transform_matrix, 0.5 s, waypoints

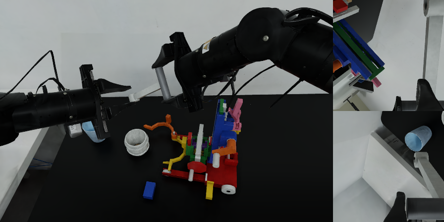R 353 39 361, 41 63 -66, -71 -23 -67, 68. L 343 123 338, 57 -74 -36, 70 22 67, 27. Camera 20 25 635, 68 3 -73, -1 -100 -4
right matrix: 0.571 -0.711 0.410 0.353 -0.739 -0.228 0.634 0.039 -0.357 -0.665 -0.656 0.361; gripper: 0.068
left matrix: 0.419 0.705 0.573 0.343 0.638 0.220 -0.738 0.123 -0.646 0.674 -0.358 0.338; gripper: 0.027

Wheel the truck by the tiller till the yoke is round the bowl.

right matrix: 0.445 -0.780 0.440 0.372 -0.816 -0.151 0.558 -0.031 -0.369 -0.608 -0.703 0.351; gripper: 0.027
left matrix: 0.546 0.652 0.526 0.349 0.679 0.023 -0.734 0.123 -0.490 0.758 -0.430 0.334; gripper: 0.000
